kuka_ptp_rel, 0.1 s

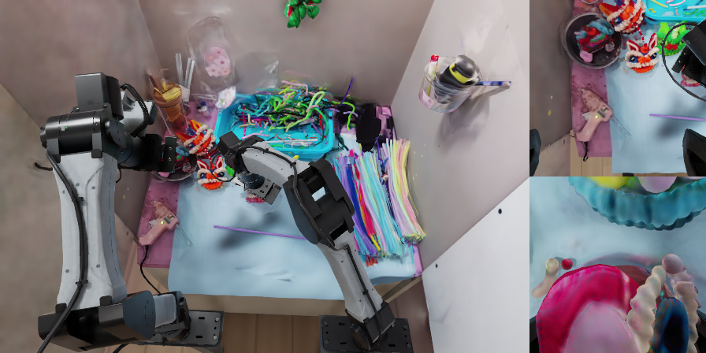R joints 40 134 105 -58 14 70, 382 44 19, 20 -14 -97, -51 -86 2, 95. L joints 12 76 98 -83 6 11, 277 260 320, 49 0 -87, -1 -100 -1, 98. Camera -106 1 860, 54 3 -84, 4 -100 -1

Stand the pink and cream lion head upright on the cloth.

R: PTP_REL {A1 -0.03, A2 -0.13, A3 -0.18, A4 0.11, A5 -0.06, A6 -0.04}
R: GRIP(89.5)
